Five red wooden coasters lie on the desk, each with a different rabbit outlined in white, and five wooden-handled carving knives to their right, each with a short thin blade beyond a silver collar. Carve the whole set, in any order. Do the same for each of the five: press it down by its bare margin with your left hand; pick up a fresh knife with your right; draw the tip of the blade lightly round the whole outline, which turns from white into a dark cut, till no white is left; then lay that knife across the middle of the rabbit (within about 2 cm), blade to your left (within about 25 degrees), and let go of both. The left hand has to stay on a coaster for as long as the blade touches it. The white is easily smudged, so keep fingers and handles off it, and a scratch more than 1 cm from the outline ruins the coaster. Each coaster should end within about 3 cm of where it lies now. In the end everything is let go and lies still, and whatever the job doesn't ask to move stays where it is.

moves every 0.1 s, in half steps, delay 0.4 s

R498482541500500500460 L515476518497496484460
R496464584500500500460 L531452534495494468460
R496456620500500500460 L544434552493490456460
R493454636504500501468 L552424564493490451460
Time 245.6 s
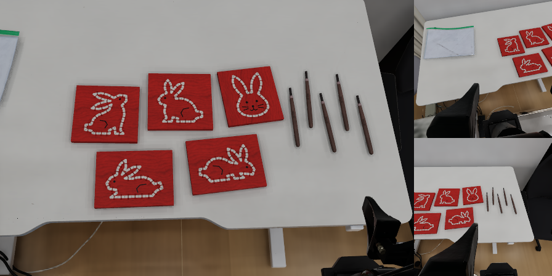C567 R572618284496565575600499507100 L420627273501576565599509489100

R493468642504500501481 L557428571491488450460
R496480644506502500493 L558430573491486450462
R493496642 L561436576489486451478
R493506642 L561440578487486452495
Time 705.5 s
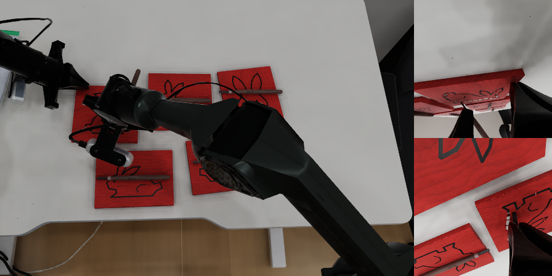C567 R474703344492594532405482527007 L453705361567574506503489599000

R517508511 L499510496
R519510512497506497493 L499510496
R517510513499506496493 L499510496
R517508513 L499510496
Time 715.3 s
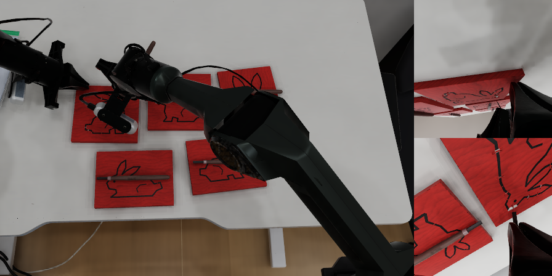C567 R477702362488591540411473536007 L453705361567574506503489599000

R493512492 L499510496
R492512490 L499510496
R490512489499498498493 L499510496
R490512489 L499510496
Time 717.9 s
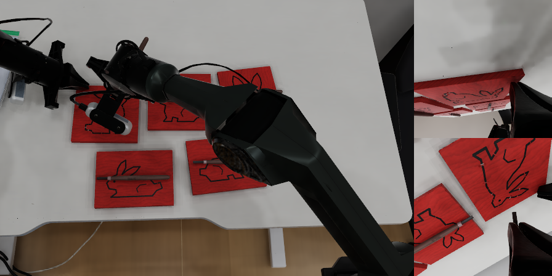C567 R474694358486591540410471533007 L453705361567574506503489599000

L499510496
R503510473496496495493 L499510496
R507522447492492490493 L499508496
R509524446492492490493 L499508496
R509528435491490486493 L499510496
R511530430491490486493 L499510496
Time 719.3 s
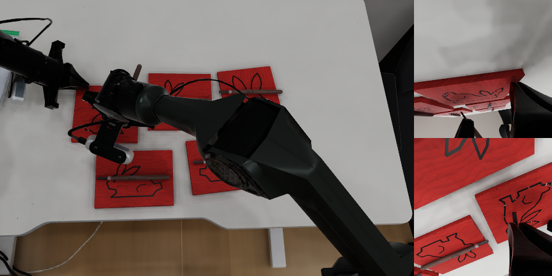C567 R475699343492594532406482528007 L453705361567574506503489599000

R508534504 L499510496
R505520509 L499510496
R504512511 L499510496
R504510511502502499493 L499508496
R505512509 L499510496
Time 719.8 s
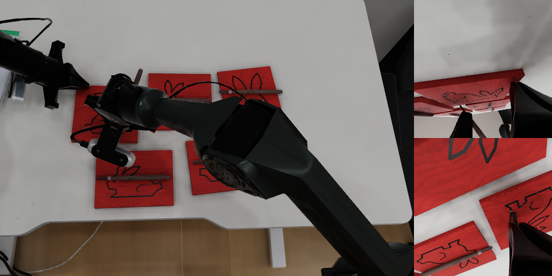C567 R476702343493595531405484528007 L453705361567574506503489599000

R506512511 L499510496
R508512510500502500493 L499508496
R510512511 L499510496
R511512513 L499510496
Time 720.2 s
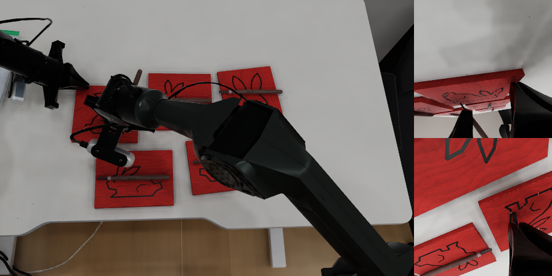C567 R475703343493595531405483527007 L453705361567574506503489599000

R511498513500504500493 L499510496
R508486512503504501493 L499510496
R510488518 L499510496
R510492522503506501493 L499508496
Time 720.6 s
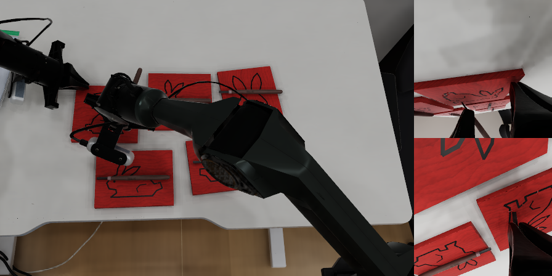C567 R475703344492594532405483528007 L453705361567574506503489599000

R512506521 L499510496
R510516516 L499510496
R508522510 L499510496
R509526507 L499510496
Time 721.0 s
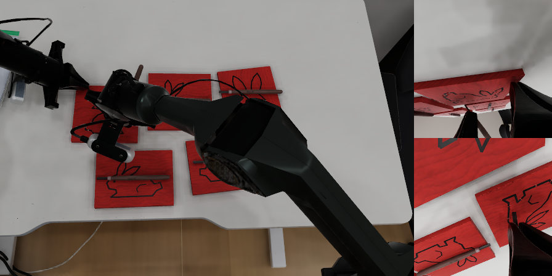C567 R476702346492594532406482529007 L453705361567574506503489599000

R508522510 L499508496
R508516512 L499510496
R507510514 L499510496
R507510514500504500493 L499510496
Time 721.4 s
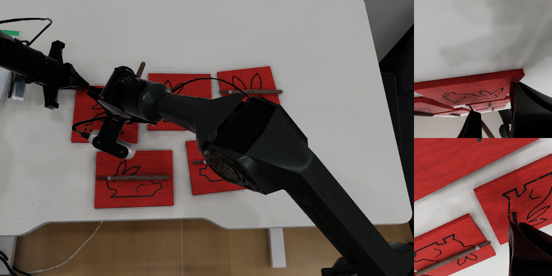C567 R476702347492594533406482530007 L453705361567574506503489599000

R507510513 L499510496
R510512509 L499510496
R512512509 L499510496
R512514509500504500493 L499510496
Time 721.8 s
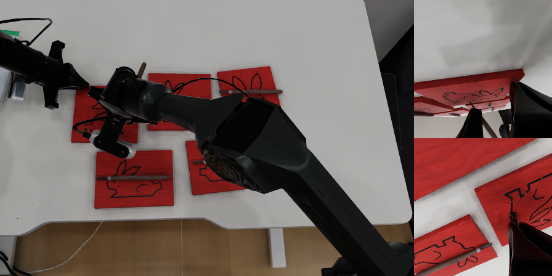C567 R476703348492594533406481530007 L453705361567574506503489599000

R510500511 L499508496
R509488514503504501493 L499510496
R505490521503504503493 L499510496
R502492529504506505493 L499510496
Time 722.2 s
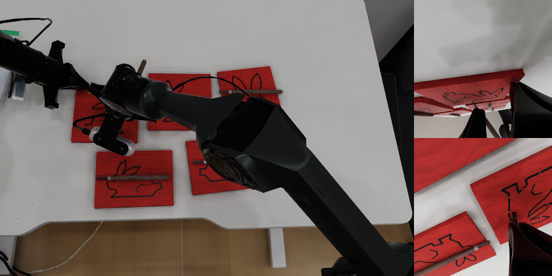C567 R476703350491594534407480531007 L453705361567574506503489599000

R502504525503504503493 L499510496
R502516518 L499510496
R505528509 L499510496
R506530506 L499510496
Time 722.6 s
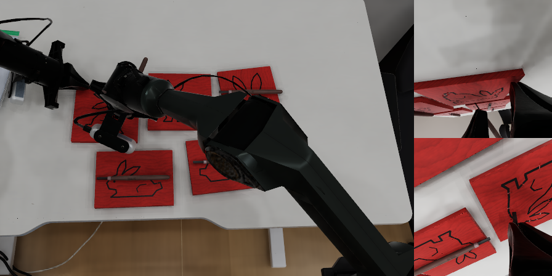C567 R476702351491593535407480531007 L453705361567574506503489599000

R505522507 L499510496
R503514509 L499508496
R504510511 L499510496
R506512511500504500493 L499510496
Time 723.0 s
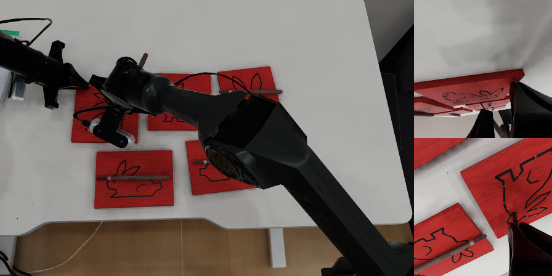C567 R476702353490593536408478532007 L453705361567574506503489599000

R508512510 L499510496
R507512508500502500493 L499510496
R507512508 L499510496
R505512509 L499510496
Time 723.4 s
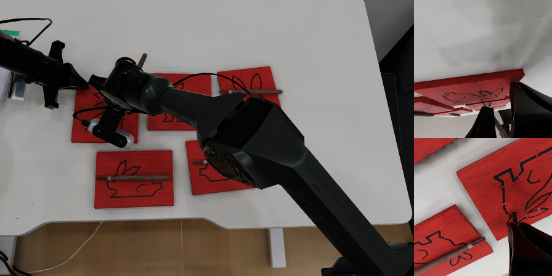C567 R475703354490593536408477532007 L453705361567574506503489599000

R506490506501502502493 L499510496
R508468504 L499510496
R498470511504502505493 L499508496
R484476521507502508493 L499510496
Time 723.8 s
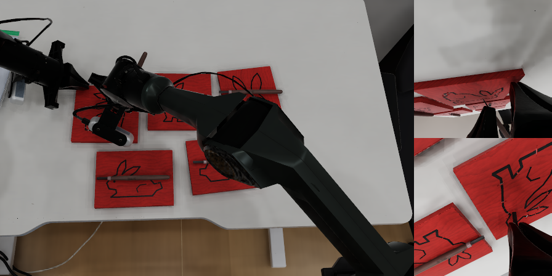C567 R475703355489592537408477532007 L453705361567574506503489599000

R479490524507502508493 L499510496
R479496524507502508493 L499508496
R487502517504502505493 L499510496
R493514511 L499510496
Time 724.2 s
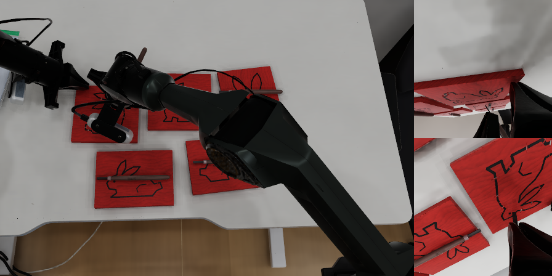C567 R474700356488592538409475532007 L453705361567574506503489599000

R495522510501502502493 L499510496
R499526509 L499510496
R500528506 L499510496
R501524504 L499508496
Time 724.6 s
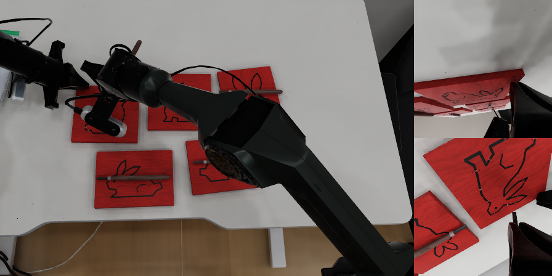C567 R471697359485590541410470531007 L453705361567574506503489599000

R503522503 L499510496
R507518502 L499510496
R507514502 L499510496
R506512500 L499508496
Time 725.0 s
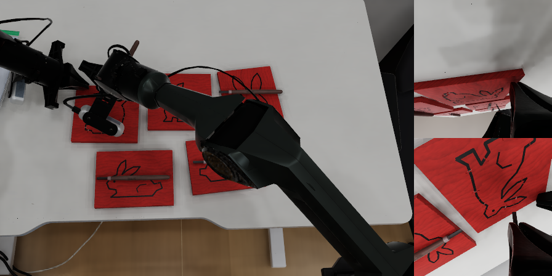C567 R469699360484589542410469531007 L453705361567574506503489599000

R506512500 L499510496
R506512500 L499510496
R507512502 L499510496
R504512501 L499508496
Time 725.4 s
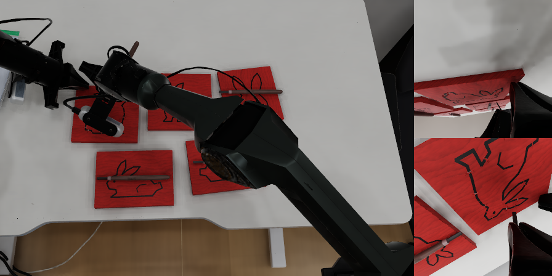C567 R469700360484590542410469532007 L453705361567574506503489599000

R504510501 L499510496
R503504501 L499510496
L499508496
L499510496
L499510496
L499510496
R498506501 L499510496
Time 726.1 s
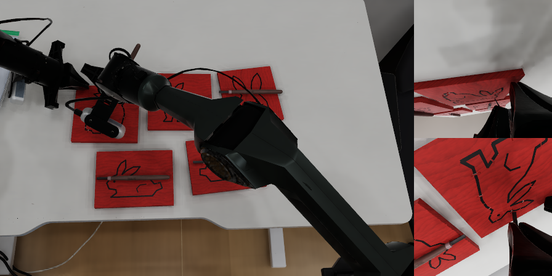C567 R470702360485590541410470532007 L453705361567574506503489599000

R498512501503500501493 L499510496
R498514501 L499510496
R496514501 L499510496
R498516501 L499510496
R497512503 L499510496
R496508501503498501493 L499510496
R498508501 L499510496
R498508501 L499510496
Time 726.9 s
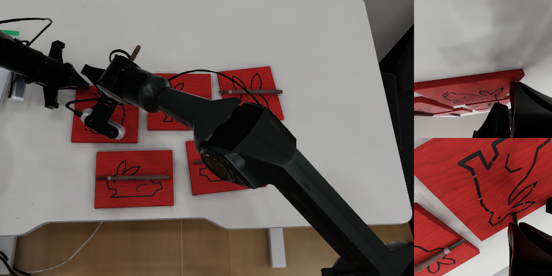C567 R469703360484590541411469532007 L453705361567574506503489599000

R498508501 L499510496
R498508501 L499510496
R499508498 L499510496
R501508497 L499510496
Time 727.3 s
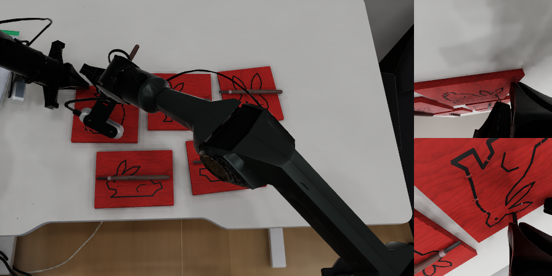C567 R468704361483589542411468532007 L453705361567574506503489599000

R503508497 L499508496
R504508494 L499508496
R504508494 L499510496
R505508496 L499510496
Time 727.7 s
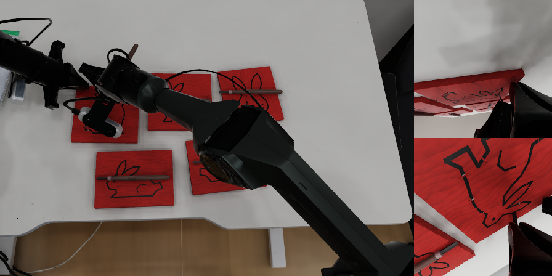C567 R468704362482588543411467531007 L453705361567574506503489599000

R505508496 L499510496
R505508496 L499510496
R503506497 L499510496
R503506497 L499510496
R504506499 L499510496
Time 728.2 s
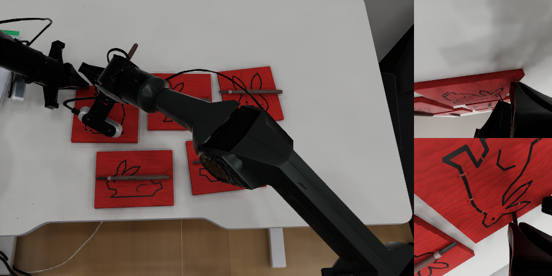C567 R468704362482588543411467531007 L453705361567574506503489599000

R502506499 L499510496
R502504499 L499510496
R501504497 L499510496
R501504497 L499510496
R501504497 L499510496
R504504499 L499510496
R502504499 L499510496
R502504499 L499510496
R501504497 L499510496
R502504499 L499510496
L499510496
R499504498501500502493 L499510496
R497506499 L499508496
R496506499 L499510496
R494506500501500502493 L499510496
R492504501 L499510496
R492504501 L499510496
R490504501501498504493 L499510496
R490506501 L499508496
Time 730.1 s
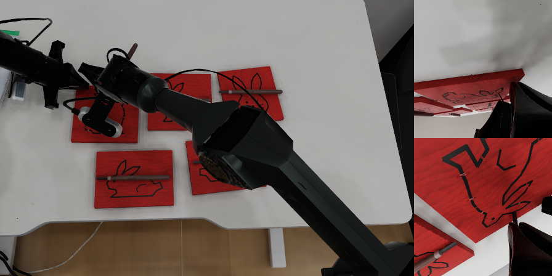C567 R467704362482588543411467531007 L453705361567574506503489599000

R487504500 L499510496
R487504500504498505493 L499510496
R487482500504500505493 L499510496
R486462503505500507493 L499510496
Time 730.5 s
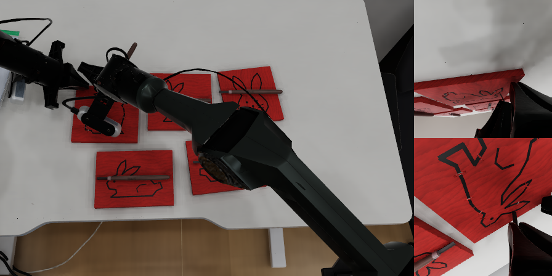C567 R467704362482588544411467531007 L453705361567574506503489599000

R490462489501498504493 L499510496
R492462477498496501493 L499510496
R489472481 L499510496
R485482488501498502493 L499510496
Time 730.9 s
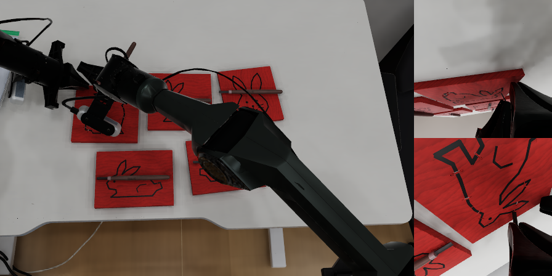C567 R467704363481588544411466530007 L453705361567574506503489599000

R482482498 L499510496
R483484500 L499510496
R482492498 L499510496
R484500497 L499508496
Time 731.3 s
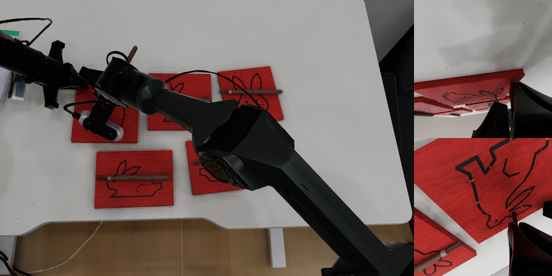C567 R468704360483589542410469530007 L453705361567574506503489599000

R486502496 L499510496
R487506494501498504493 L499510496
R483506495 L499510496
R482504498 L499510496
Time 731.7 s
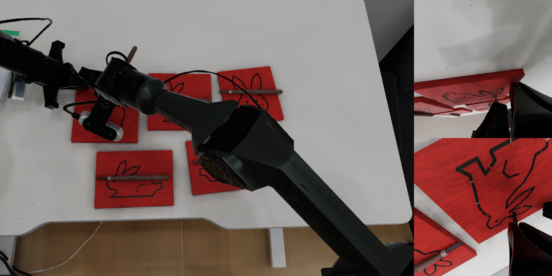C567 R468704360484589542410469530007 L453705361567574506503489599000

R480504497 L499510496
R482504496502498506493 L499510496
R483504495 L499510496
R483504495 L499510496
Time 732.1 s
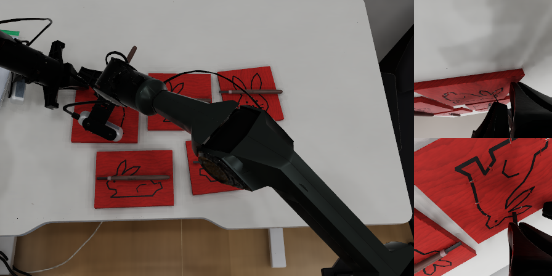C567 R468704360483589542410469530007 L453705361567574506503489599000

R481504494502498506493 L499510496
R479504495502498506493 L499510496
R477504495502498506493 L499510496
R477504495502498506493 L499510496
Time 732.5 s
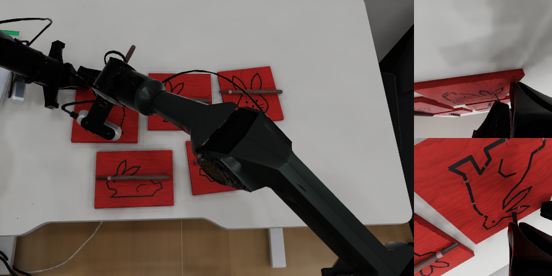C567 R467704360483589543410469530007 L453705361567574506503489599000

R479484495503498508493 L499510496
R480462497503498508493 L499510496
R491462480499496503493 L499510496
R501462468495496498493 L499510496
R512464456494496494493 L499510496
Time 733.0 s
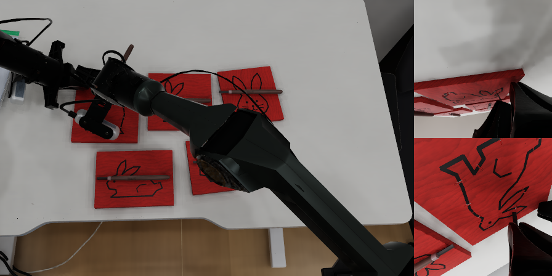C567 R466704361482588544410467529007 L453705361567574506503489599000

R518464449492496494493 L499510496
R509464465 L499508496
R504464469497496499493 L499510496
R501462474498496501493 L499510496
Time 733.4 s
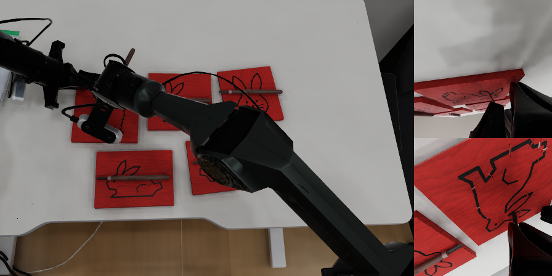C567 R468704357484590541409471529007 L453705361567574506503489599000

R501464472498496501493 L499510496
R495464480 L499508496
R491468486501498504493 L499510496
R488470491501498504493 L499510496
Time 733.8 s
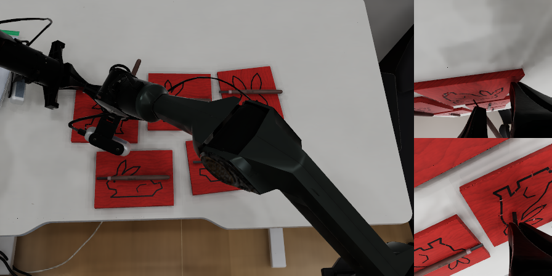C567 R474703349490593535407479529007 L453705361567574506503489599000

R487472494 L499510496
R488476491501498504493 L499510496
R490478491 L499510496
R490480491501498504493 L499510496
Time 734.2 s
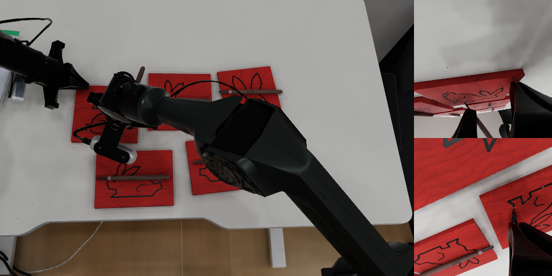C567 R477703345493594532405483528007 L453705361567574506503489599000

R487484494 L499508496
R487486498 L499510496
R487484498 L499510496
R487484498 L499510496
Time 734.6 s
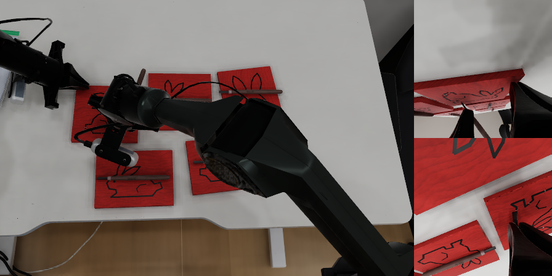C567 R477703343494595532405484527007 L453705361567574506503489599000

R487484498 L499510496
R487484498 L499510496
R487484498 L499508496
R487486498 L499510496
R487486500 L499510496
R489486504 L499510496
R491488505 L499510496
R494488506 L499510496
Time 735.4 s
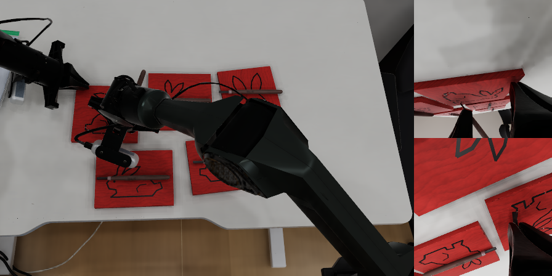C567 R477703343493595531405485527007 L453705361567574506503489599000

R494488508 L499510496
R496492508 L499510496
R498496505 L499510496
R499496504 L499510496
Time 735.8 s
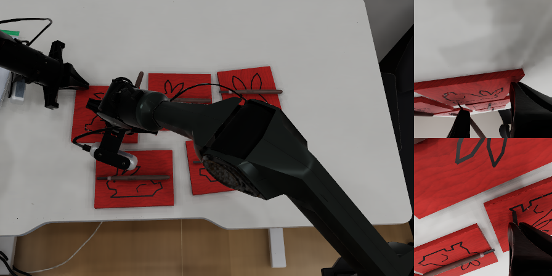C567 R477703342493595531405484526007 L453705361567574506503489599000

R499496504 L499510496
R499498504 L499510496
R499498504 L499510496
L499510496
R501506504499502498493 L499510496
R503514503 L499508496
R505520502 L499510496
R511528500496502495493 L499510496
R513526500496502495493 L499510496
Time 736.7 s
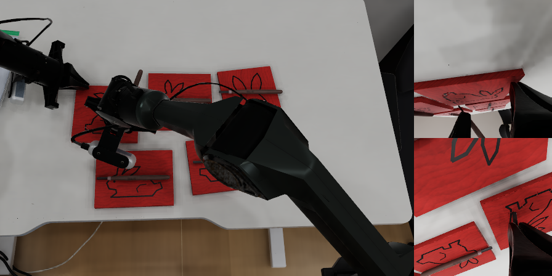C567 R476702342492594532405483526007 L453705361567574506503489599000

R514520504496502495493 L499510496
R514516504496502495493 L499510496
R514516504 L499510496
R515518499496502495493 L499510496
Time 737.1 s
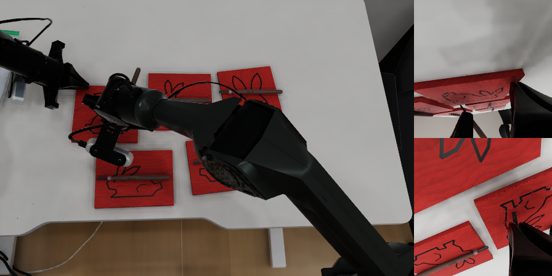C567 R474702344491594533405481527007 L453705361567574506503489599000

R516520497496502495493 L499510496
R513520495 L499508496
R513520493496500495493 L499510496
R514518493496500495493 L499510496
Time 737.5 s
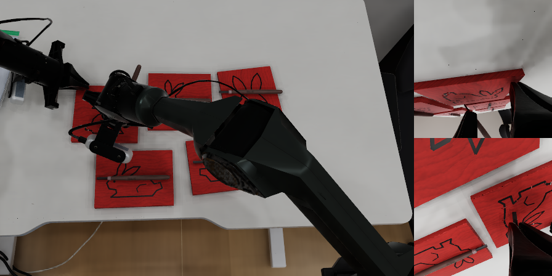C567 R474702345490594534406480528007 L453705361567574506503489599000

R513518493496500495493 L499510496
R513516495 L499510496
R511512496 L499510496
R506506498 L499510496
R506506498 L499510496
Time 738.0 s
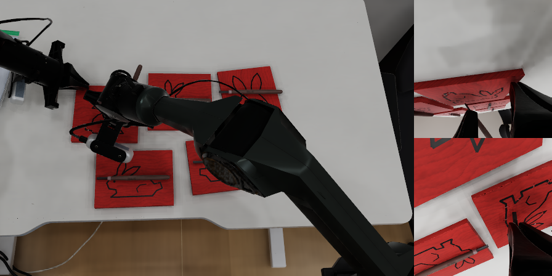C567 R475702346491594533406481528007 L453705361567574506503489599000

R508496504500502500493 L499510496
R508484510 L499508496
R509486514503504501493 L499510496
R509488518 L499510496
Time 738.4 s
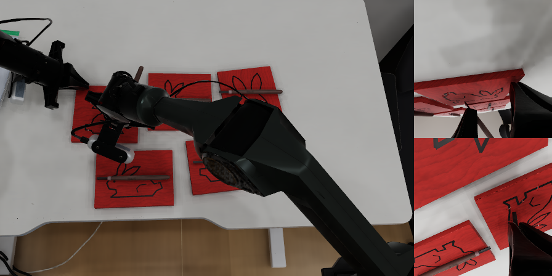C567 R475703345491594533406481528007 L453705361567574506503489599000

R503494516 L499510496
R500500511 L499508496
R498504511 L499510496
R498506511503502501493 L499510496
R500506513 L499508496
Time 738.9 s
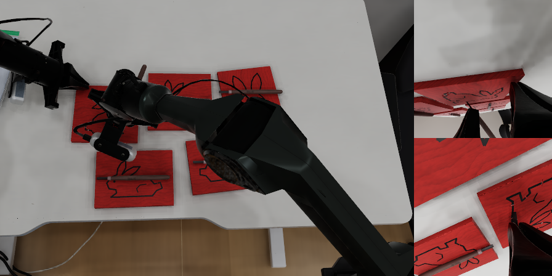C567 R477703347492594532406482530007 L453705361567574506503489599000

R500506513 L499510496
R503506514 L499510496
R503506514 L499510496
R505506513503502501493 L499510496
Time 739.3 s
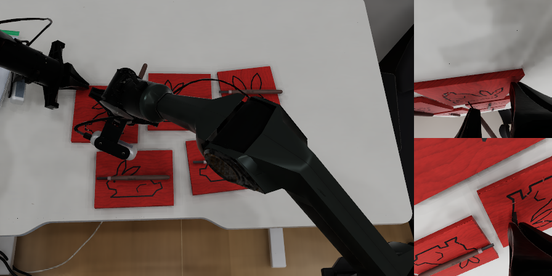C567 R477703347492594532406482530007 L453705361567574506503489599000

R504506511 L499510496
R505506509 L499510496
R505506507 L499510496
R505506507 L499510496
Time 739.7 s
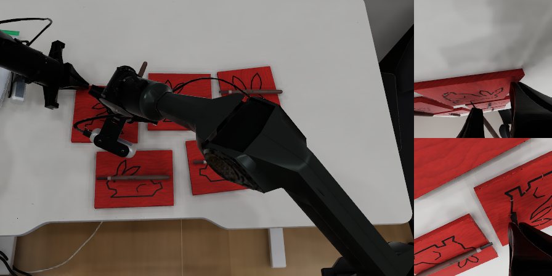C567 R476703348492594533407481531007 L453705361567574506503489599000

R503506508 L499510496
R505506507 L499510496
R503506508 L499510496
R505506507 L499510496
R503506503 L499510496
R503506503 L499508496
R503504501 L499510496
R503494508501504502493 L499510496
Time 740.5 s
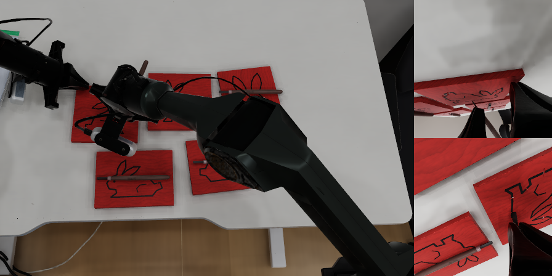C567 R477703349492594533407481531007 L453705361567574506503489599000

R501482515 L499510496
R499484522503504503493 L499508496
R495486523504504505493 L499510496
R490492514 L499510496
